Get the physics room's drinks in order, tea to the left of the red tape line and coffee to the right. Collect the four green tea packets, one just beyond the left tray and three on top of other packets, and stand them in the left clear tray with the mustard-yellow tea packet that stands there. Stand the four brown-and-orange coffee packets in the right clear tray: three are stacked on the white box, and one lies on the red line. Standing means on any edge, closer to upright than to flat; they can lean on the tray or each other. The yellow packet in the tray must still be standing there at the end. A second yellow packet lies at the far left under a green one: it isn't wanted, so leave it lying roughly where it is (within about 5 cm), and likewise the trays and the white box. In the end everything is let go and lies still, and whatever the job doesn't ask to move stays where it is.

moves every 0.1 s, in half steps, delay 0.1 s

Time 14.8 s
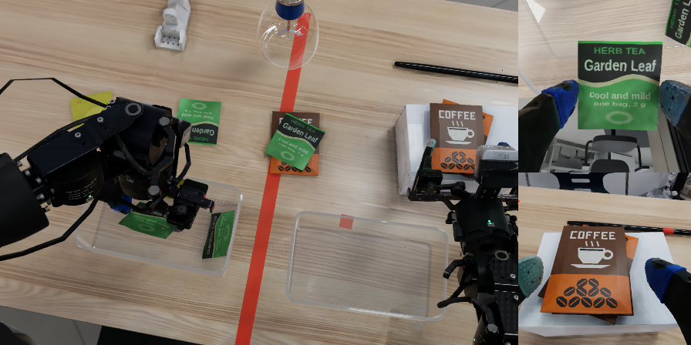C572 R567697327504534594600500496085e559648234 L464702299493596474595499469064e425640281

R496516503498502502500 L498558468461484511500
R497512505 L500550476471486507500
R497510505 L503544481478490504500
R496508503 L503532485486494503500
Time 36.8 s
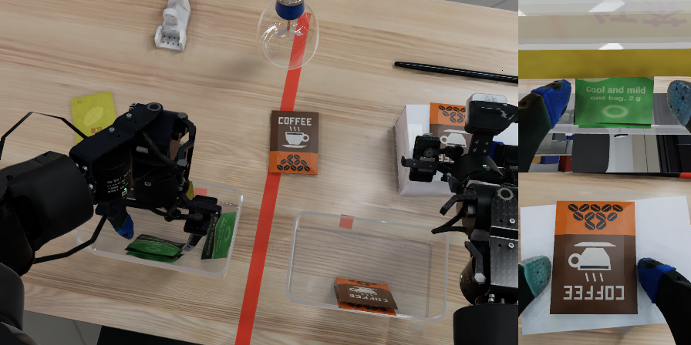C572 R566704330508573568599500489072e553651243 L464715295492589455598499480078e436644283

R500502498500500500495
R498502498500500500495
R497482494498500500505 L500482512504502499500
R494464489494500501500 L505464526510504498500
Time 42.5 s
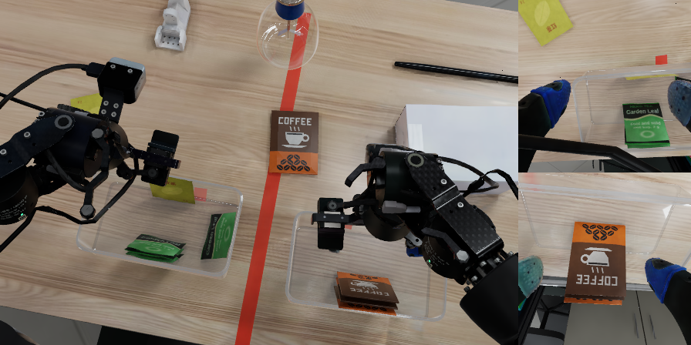C572 R534699292499600491600500494085e564637254 L458690322509594532596500473078e411633273

R465476576548498495500
R450488581548500497500
R439494578549500499500
R438502581547502499500
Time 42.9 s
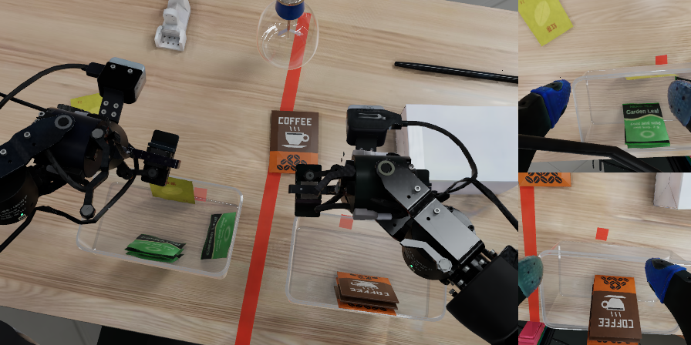C572 R527695309503596527600498495085e561639255 L458690322509594532596500473078e411633273

R437510579545506500500
R444528582542506498500e409556493
R448546581540506499500
R470578558526506499500
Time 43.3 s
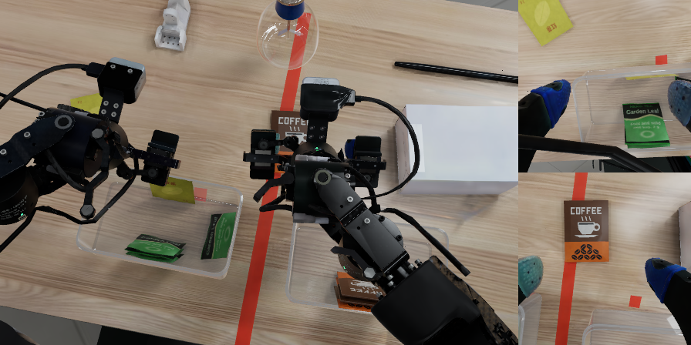C572 R515696328505581559600500492085e546650254 L458690322509594532596500473078e411633273

R489596541514504497500
R504592520
R505576505
R505538505
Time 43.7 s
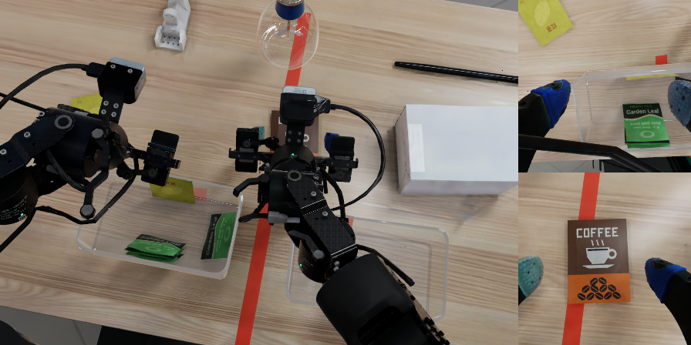C572 R511714335506574567600500491085e532654256 L458690322509594532596500473078e411633273

R505510505
R501498506
R497496505
hold
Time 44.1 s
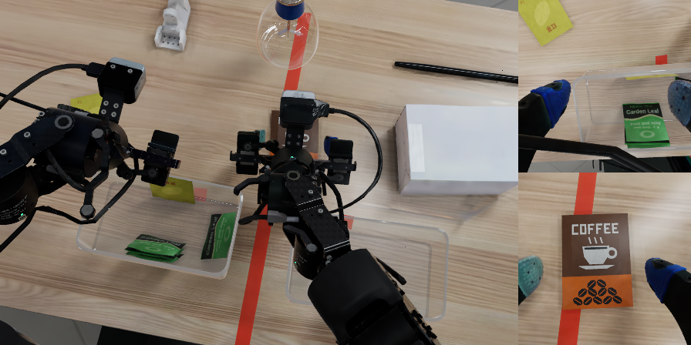C572 R512716336507575566600499490085e529653257 L458690322509594532596500473078e411633273

hold
R501514504502494502500
R501528508503490504500
R507536503500494502500
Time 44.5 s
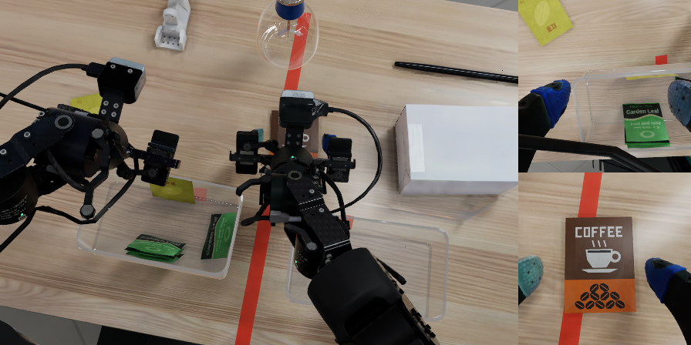C572 R511718337503573568600501495085e528653258 L458690322509594532596500473078e411633273

R506530501
R502522500
R502516500
R504508499
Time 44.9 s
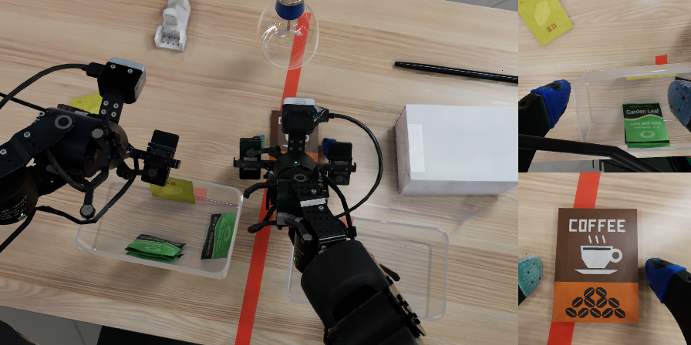C572 R512723337502573568600501496085e525651261 L458690322509594532596500473078e411633273

R502504500
hold
hold
hold
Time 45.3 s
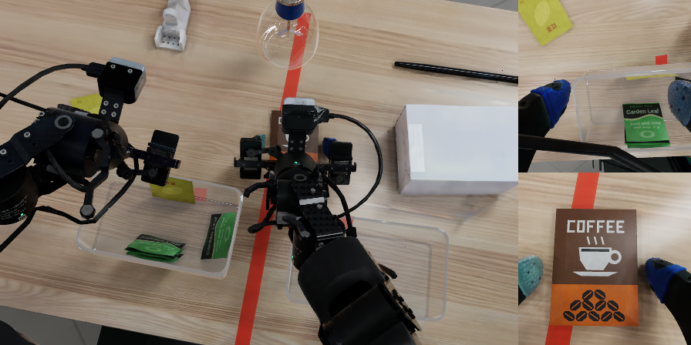C572 R512723337503573568600501496085e524651262 L458690322509594532596500473078e411633273

hold
R502502498498498500481
R502500498498498500481
R500502498498500500490
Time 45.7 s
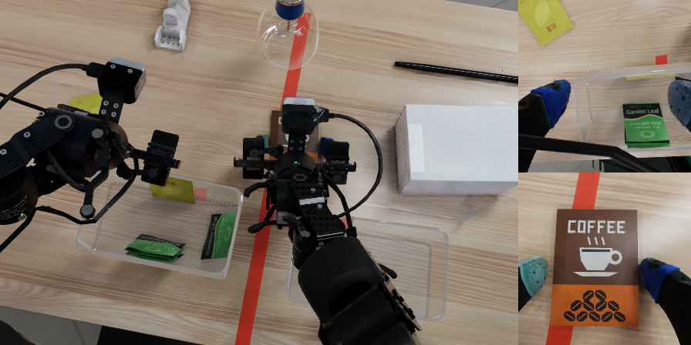C572 R512723337502573568600501496074e524651262 L458690322509594532596500473078e411633273

R502500500500500500495
R502502498500500498495
R500500498500500498494
R502482502500500500504
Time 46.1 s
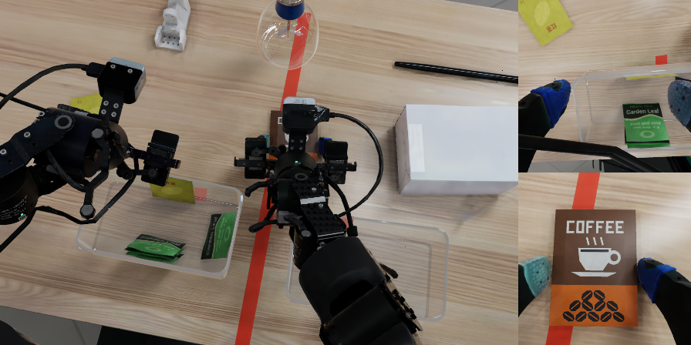C572 R512723337502573568600501496072e525651261 L458690322509594532596500473078e411633273

R503464504
R501432508
R495410507500498500500
R494390501496496501500
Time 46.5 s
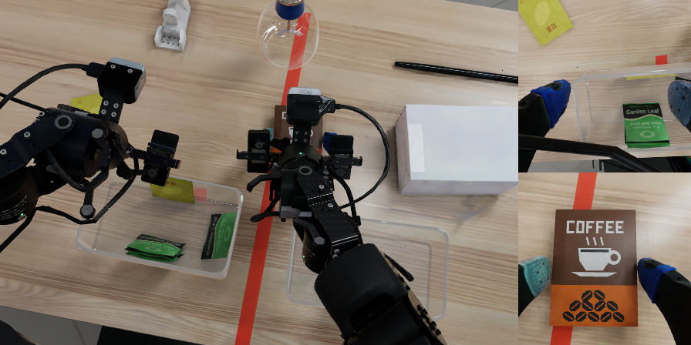C572 R513715337503575566600501494072e532652258 L458690322509594532596500473078e411633273

R497382493494496501500
R515400463488494500500
R531420435482494499500
R547454412475494499500e552498454
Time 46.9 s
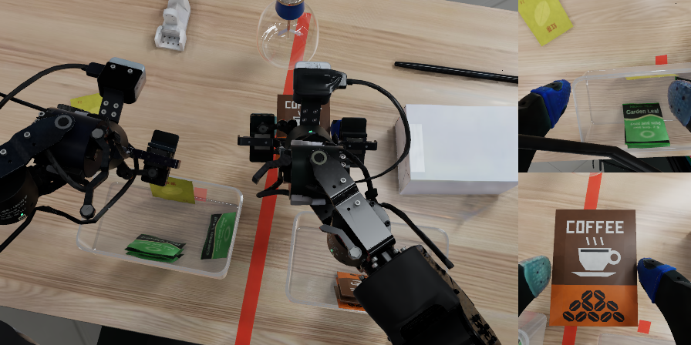C572 R516695328501584555600501496072e545650254 L458690322509594532596500473078e411633273

R548474406471494499500e540504444
R548492397466496502500
R552496399465494500500
R551498403463494499500
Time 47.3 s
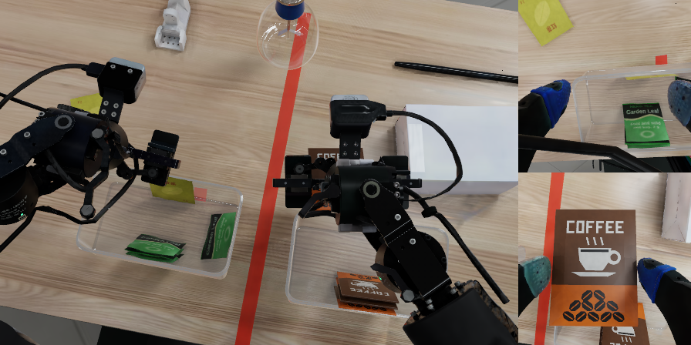C572 R525692311500593536600500500072e554649247 L458690322509594532596500473078e411633273

R549502403461494499500
R540502421467496500500
R533504437473496499500
R516502468488496500500
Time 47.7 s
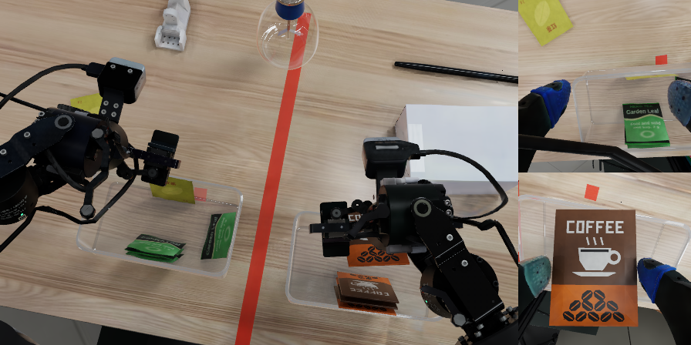C572 R534693293499599511600501503072e562645241 L458690322509594532596500473078e411633273

R506500491
hold
hold
hold
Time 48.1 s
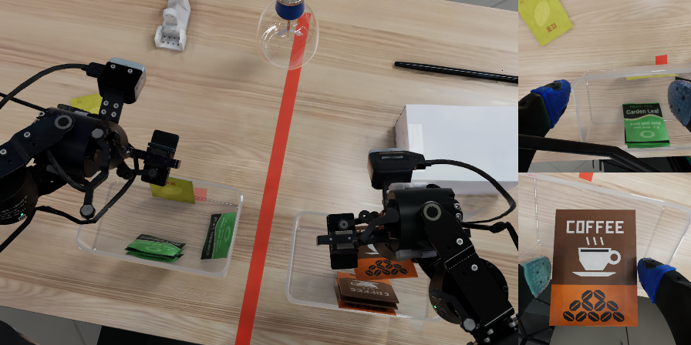C572 R535693290499600507600501505072e564644240 L458690322509594532596500473078e411633273

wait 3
R502516498486502501500
R501532496474504501500
R503544495465508498500
R499548492461510499500
R500552488461516499500
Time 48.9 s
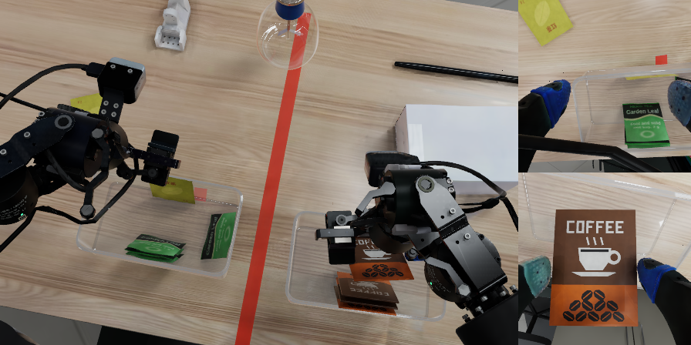C572 R535700288497599489600503501072e563643247 L458690322509594532596500473078e411633273

R499554484463518499500
R499548482469514500500
R499542482477510498500
R500528490487508498500e490494522
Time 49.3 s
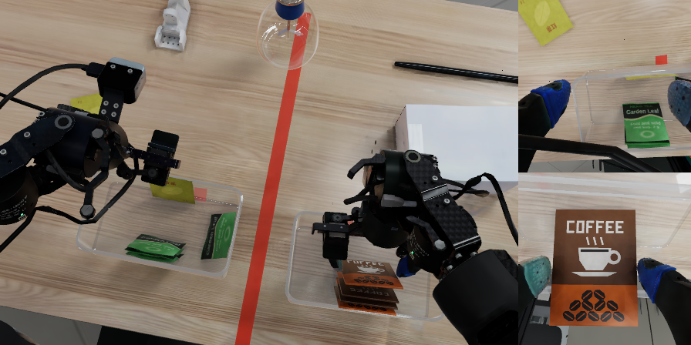C572 R535710284495594466599502490072e558643254 L458690322509594532596500473078e411633273

R497520493492504500500e497490519
R504508501
R504502501
hold
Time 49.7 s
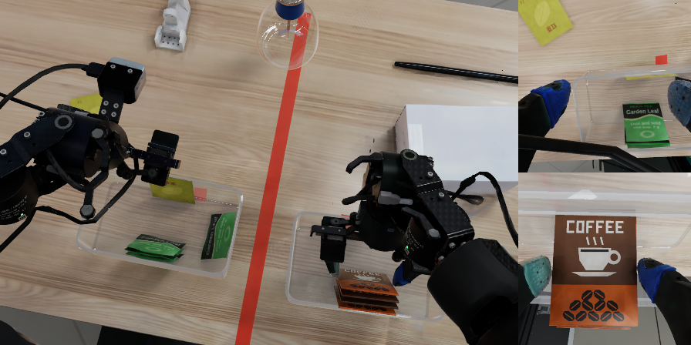C572 R534713283493592461599502487072e556643257 L458690322509594532596500473078e411633273

hold
R502502500500498500514
R502502502502498500514
R502500502500500498510
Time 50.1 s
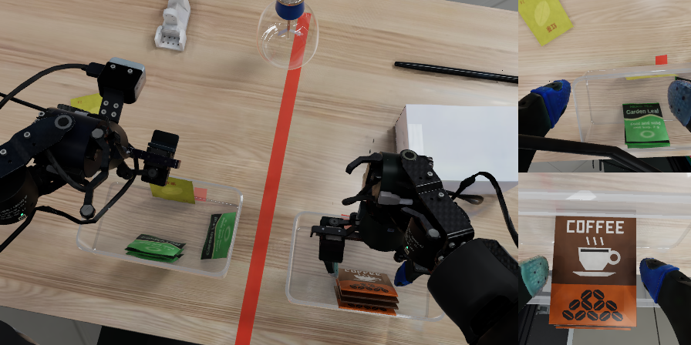C572 R534713283493592461599502487080e556643257 L458690322509594532596500473078e411633273

hold
hold
hold
hold
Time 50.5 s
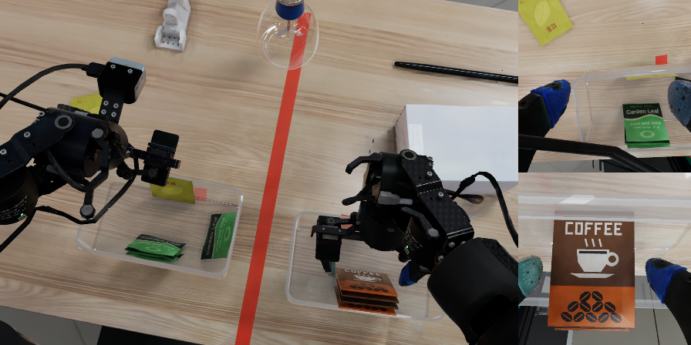C572 R534713283494592461599501487086e556643257 L458690322509594532596500473078e411633273

R500482512506498499500
R502468524512496500500
R506446544526492499500
R510436555534490496500
R513434561544492496500e545460490
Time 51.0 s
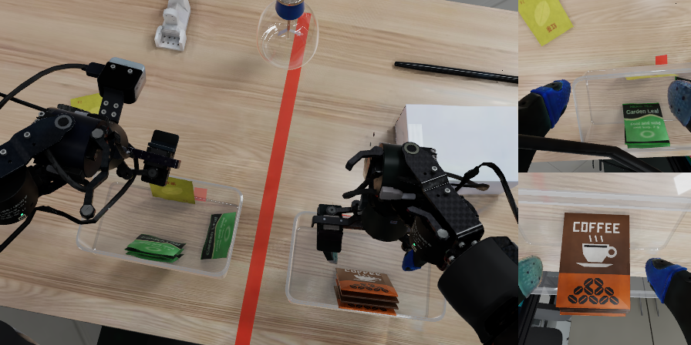C572 R535706288497596472600501491086e560640256 L458690322509594532596500473078e411633273

R517442556548494497500e545462479
R534454542548494497500
R538462538547496499500
R544470528542498498500
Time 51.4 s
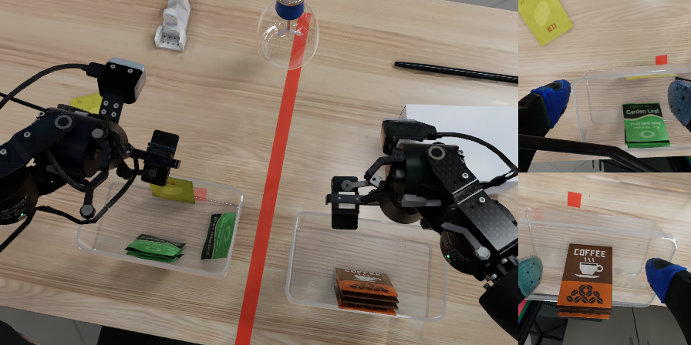C572 R540695300500600506600500495086e568634252 L458690322509594532596500473078e411633273

R543476523540498499500
R535484514530500498500
R528490507520500500500
R513494502511498502500
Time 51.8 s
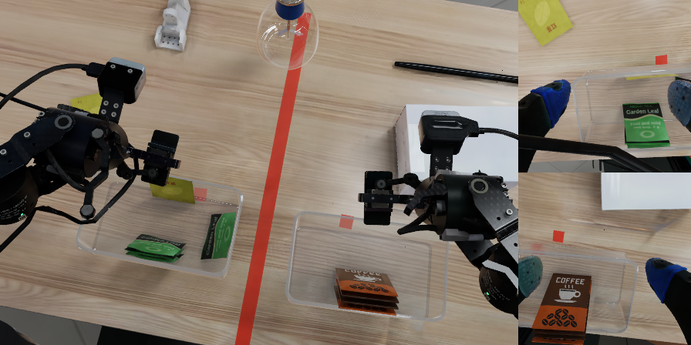C572 R548691306502595532600500496086e573630243 L458690322509594532596500473078e411633273

R506498497
Re497508494
hold
R497502496
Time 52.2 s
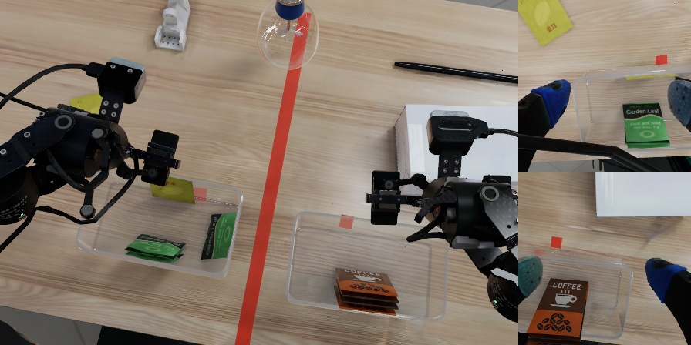C572 R550690306501593536600500496086e574630240 L458690322509594532596500473078e411633273

R497504496
hold
hold
hold
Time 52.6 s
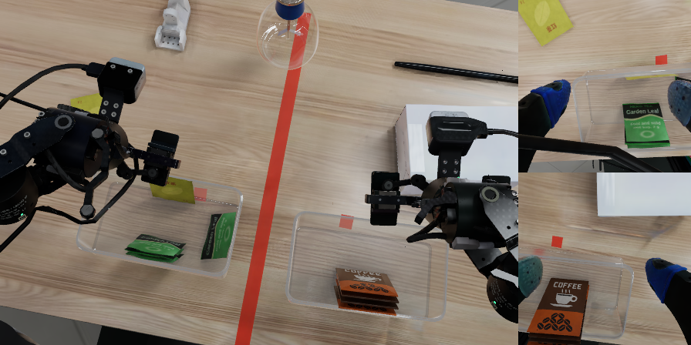C572 R550690306501593535600501496086e574631240 L458690322509594532596500473078e411633273

hold
hold
hold
hold
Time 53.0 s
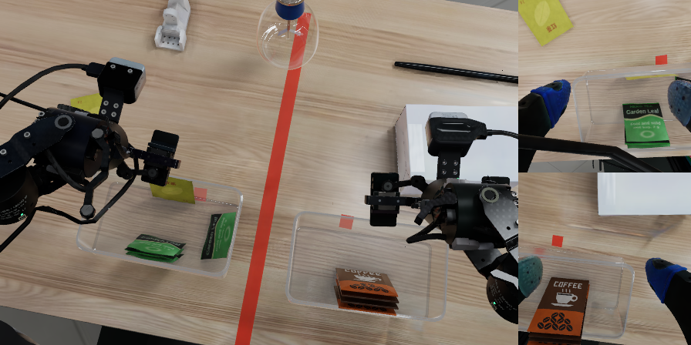C572 R549690306501594535600501496086e574631240 L458690322509594532596500473078e411633273

hold
hold
hold
hold
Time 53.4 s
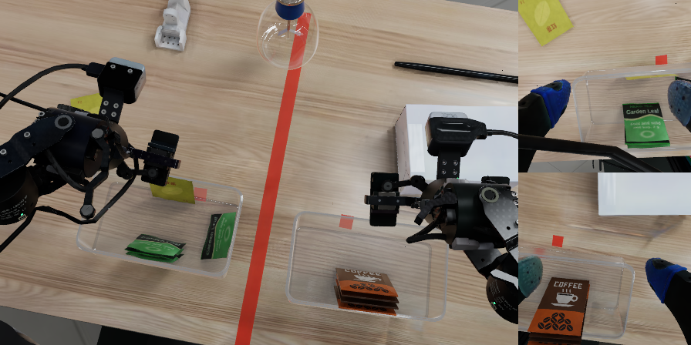C572 R549690306501594535600501496086e574631240 L458690322509594532596500473078e411633273

hold
hold
hold
hold
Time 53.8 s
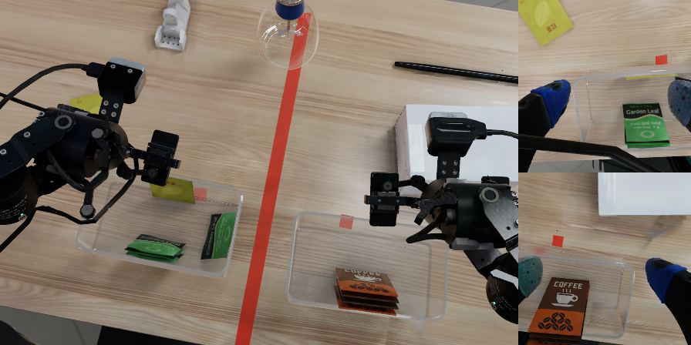C572 R549690306500594535600501496086e574631240 L458690322509594532596500473078e411633273

hold
hold
hold
hold
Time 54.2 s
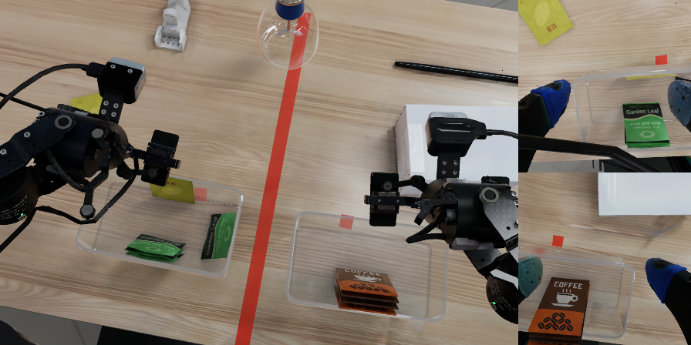C572 R549690306500594535600501496086e574631240 L458690322509594532596500473078e411633273

done
